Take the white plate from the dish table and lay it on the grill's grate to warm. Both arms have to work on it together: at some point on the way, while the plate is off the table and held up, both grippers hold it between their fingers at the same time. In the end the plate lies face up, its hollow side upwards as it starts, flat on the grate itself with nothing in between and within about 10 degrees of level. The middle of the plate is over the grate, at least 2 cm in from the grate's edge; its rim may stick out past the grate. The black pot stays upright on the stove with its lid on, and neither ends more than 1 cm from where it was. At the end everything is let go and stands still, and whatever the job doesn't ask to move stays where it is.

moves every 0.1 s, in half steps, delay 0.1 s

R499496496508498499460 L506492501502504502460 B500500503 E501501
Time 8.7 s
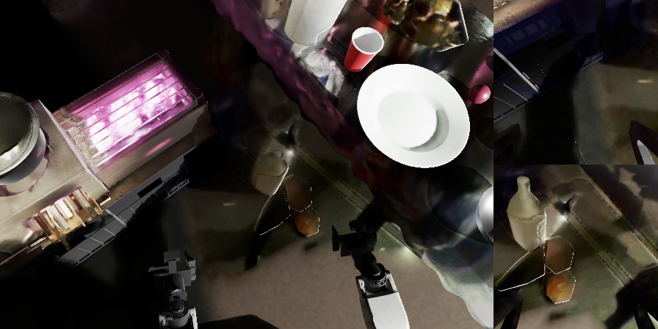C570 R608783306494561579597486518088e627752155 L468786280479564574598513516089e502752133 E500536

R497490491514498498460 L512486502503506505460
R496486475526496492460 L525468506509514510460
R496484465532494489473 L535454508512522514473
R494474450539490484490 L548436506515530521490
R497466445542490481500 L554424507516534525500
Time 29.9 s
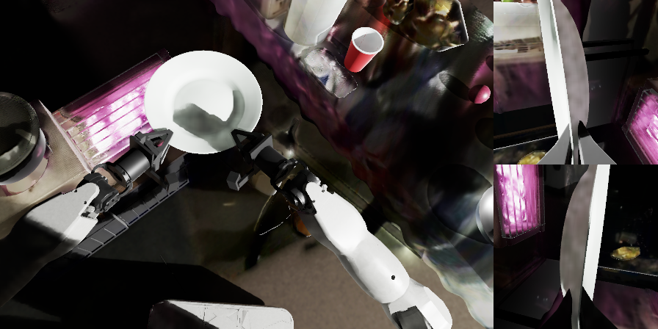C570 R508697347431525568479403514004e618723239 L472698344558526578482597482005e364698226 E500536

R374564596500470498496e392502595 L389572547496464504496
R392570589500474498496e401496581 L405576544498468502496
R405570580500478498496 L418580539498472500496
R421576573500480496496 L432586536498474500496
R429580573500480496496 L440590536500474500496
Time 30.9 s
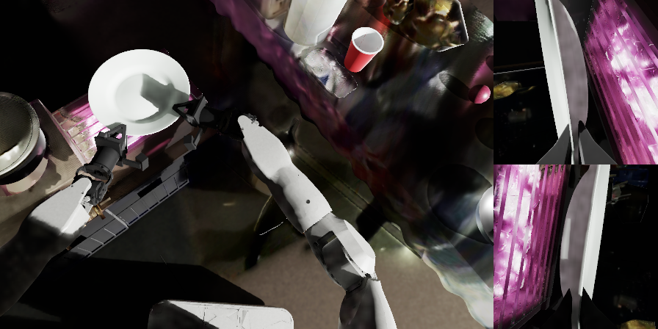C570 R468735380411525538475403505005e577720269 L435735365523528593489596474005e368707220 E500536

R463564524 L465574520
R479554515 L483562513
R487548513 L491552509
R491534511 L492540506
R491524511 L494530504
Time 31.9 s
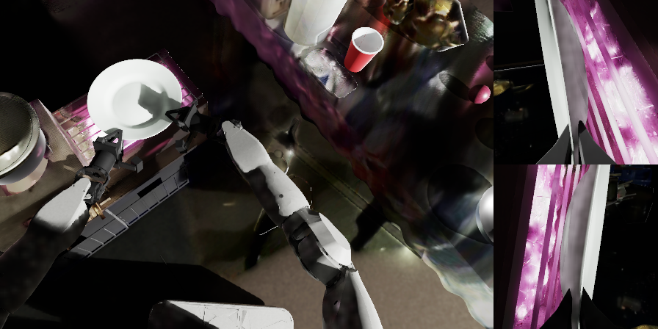C570 R461753385411525538475403505005e564719272 L429753369523527593489596475005e374714220 E500536

R494504504 L496508500
R494504504 L498508500
R494504504 L498508498
R494504502 L496508498
R494504500 L496506498
R494504500 L498506498
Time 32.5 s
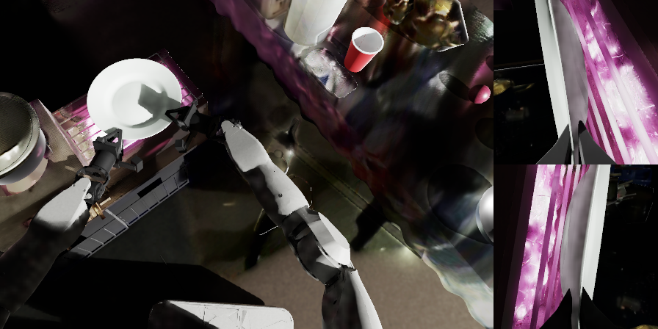C570 R461753385411525538474403505005e564718272 L428753369523527594489596475005e374714221 E500536

R496504500 L500506498
L500504498
L502504498
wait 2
R500502500500500500520 L502502500500500500520
R500502500500500500520 L502502498500500500520
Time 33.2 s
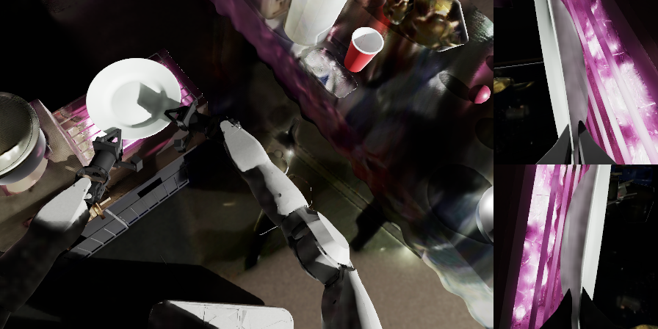C570 R460753385412527538473404504006e563718272 L428754369521527594489596475007e374714221 E500536

R500494500498500504516 L502500498500500498516
R506486506498502506500 L498492502
R522490501 L495492488
R534490494 L490492475
R557490482 L489490449
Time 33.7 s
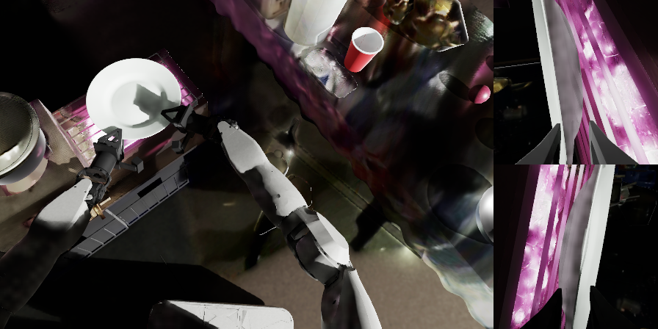C570 R460752384412527538472404504023e565719271 L428754368522528594489596474023e373714219 E500536

R572492473 L482486433
R582484459 L493476420
R585476451 L505470414
R567472450 L519466427
R551474455 L522472440
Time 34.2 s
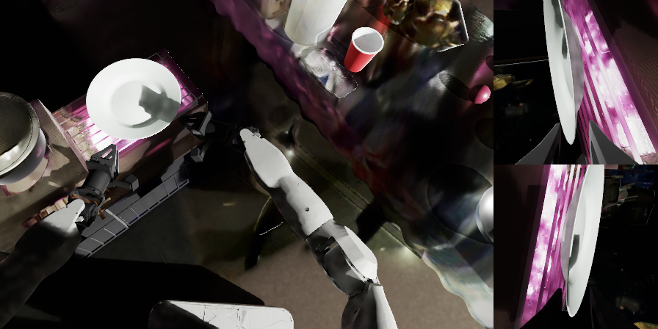C570 R475747375412528538472404504023e582723265 L428749351521528594490596474023e365705210 E500536

R526486474 L514484469
R507492488 L501490490
L498496498
L496496500
L496496500
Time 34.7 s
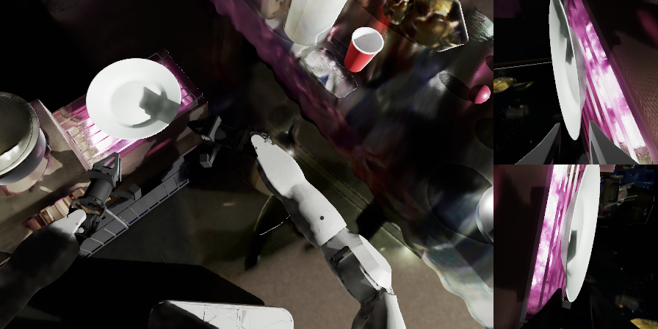C570 R480744371412528538471404504023e590724260 L431746346522528593489596474023e362700207 E500536

L496496502
hold
hold
hold
hold
hold
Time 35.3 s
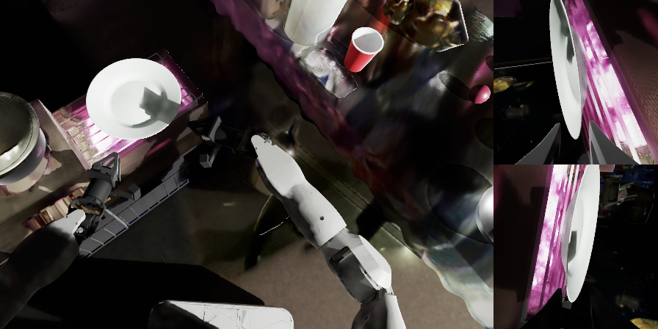C570 R480744371412528538472404504023e590724260 L430745346522528594489596474023e362700207 E500536

hold
hold
hold
hold
hold
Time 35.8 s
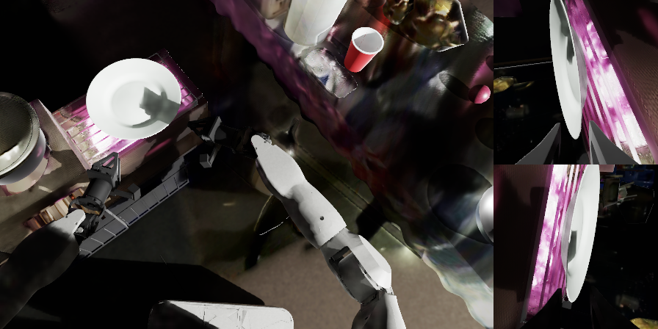C570 R480744371412528538472404504023e590724260 L430745346522528594489596474023e362700207 E500536

hold
hold
hold
hold
hold
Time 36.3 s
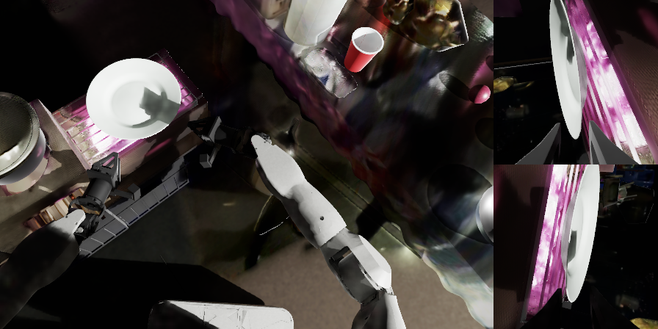C570 R480744371412528538472404504023e590724260 L430745346522528594489596474023e362700207 E500536

done
